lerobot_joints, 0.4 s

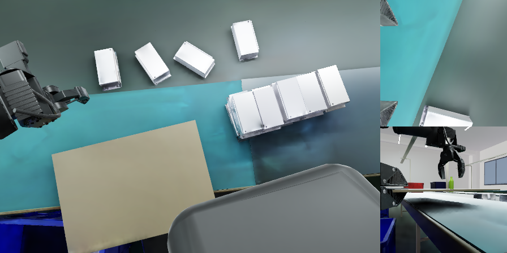R joints 46 -23 31 -96 -72 2 48, 85 24 40, 61 79 0, 1 0 -100, 4. L joints -36 64 -50 -103 135 40 70, 401 318 80, 16 4 -99, 26 -97 0, 108. Camera 148 47 867, 18 -4 -98, -21 -98 0
{"right_j1.pos": 45.9, "right_j2.pos": -23.3, "right_j3.pos": 31.1, "right_j4.pos": -95.7, "right_j5.pos": -72.3, "right_j6.pos": 1.6, "right_j7.pos": 47.8, "right_grip.pos": 3, "left_j1.pos": -36.1, "left_j2.pos": 64.5, "left_j3.pos": -49.6, "left_j4.pos": -103.1, "left_j5.pos": 135.2, "left_j6.pos": 40.2, "left_j7.pos": 70.3, "left_grip.pos": 100}

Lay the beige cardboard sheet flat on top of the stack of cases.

{"right_j1.pos": 53.7, "right_j2.pos": -30.5, "right_j3.pos": 28.0, "right_j4.pos": -109.8, "right_j5.pos": -75.5, "right_j6.pos": 1.8, "right_j7.pos": 43.3, "right_grip.pos": 0, "left_j1.pos": -36.0, "left_j2.pos": 64.5, "left_j3.pos": -49.4, "left_j4.pos": -103.5, "left_j5.pos": 135.0, "left_j6.pos": 39.8, "left_j7.pos": 70.4, "left_grip.pos": 100}
